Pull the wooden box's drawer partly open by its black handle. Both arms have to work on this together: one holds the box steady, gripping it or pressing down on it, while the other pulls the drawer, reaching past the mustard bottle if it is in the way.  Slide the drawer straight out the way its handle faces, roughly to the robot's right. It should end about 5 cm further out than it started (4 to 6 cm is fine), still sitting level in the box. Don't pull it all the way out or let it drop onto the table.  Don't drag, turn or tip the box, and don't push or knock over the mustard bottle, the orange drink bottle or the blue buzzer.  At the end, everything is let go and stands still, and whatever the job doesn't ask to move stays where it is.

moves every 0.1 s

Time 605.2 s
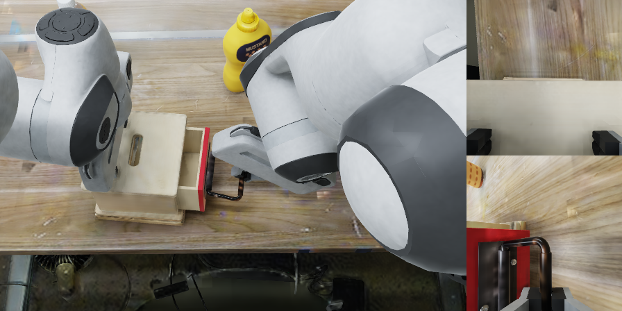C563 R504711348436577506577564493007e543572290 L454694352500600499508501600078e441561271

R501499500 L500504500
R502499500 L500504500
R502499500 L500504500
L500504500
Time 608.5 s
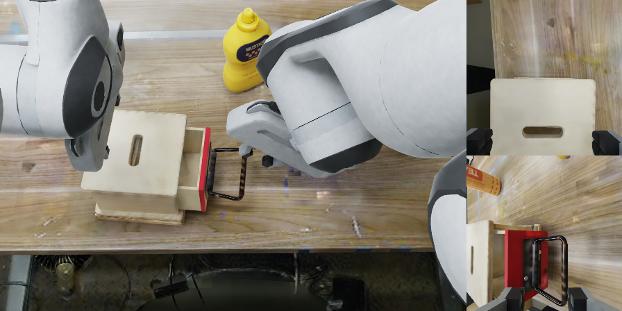C563 R509694347436577506576564493035e552563276 L454678352500600499508501600078e444558257

hold
hold
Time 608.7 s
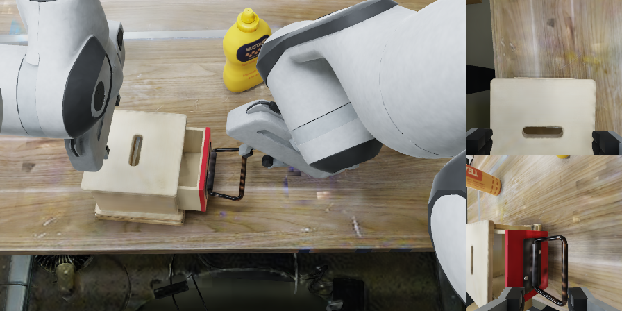C563 R509694347436577506576564493035e552563276 L454678352500600499508501600078e444558257

hold
hold
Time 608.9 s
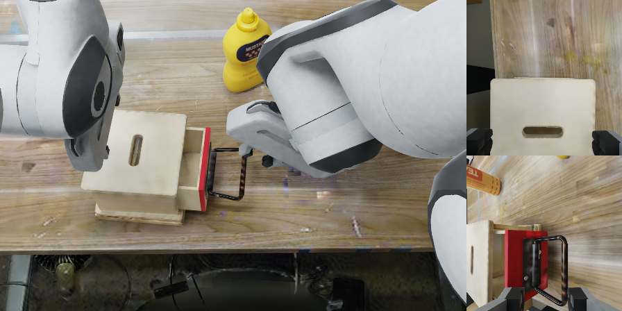C563 R509694347436577506577564493035e552563276 L454678352500600499508501600078e444558257

done
